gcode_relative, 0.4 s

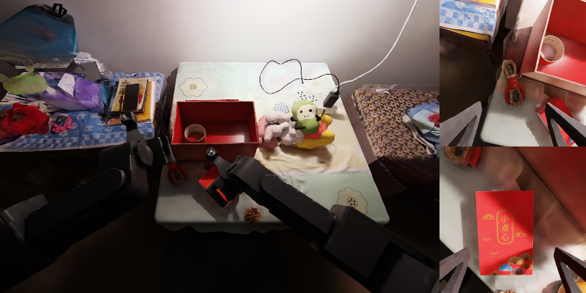R 421 3 73, 21 24 -95, 74 -67 -1, 99. L 462 200 179, 50 0 -86, 26 -95 15, 76. Base. Camera 219 26 653, 50 -1 -87, 0 -100 1

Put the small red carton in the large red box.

T1 G91 G1 X0.0 Y10.2 Z-4.1 A-0.1 B-0.1 C-0.2 S99.7
T2 G91 G1 X-9.1 Y12.4 Z0.1 A0.8 B-0.8 C1.7 S77.2
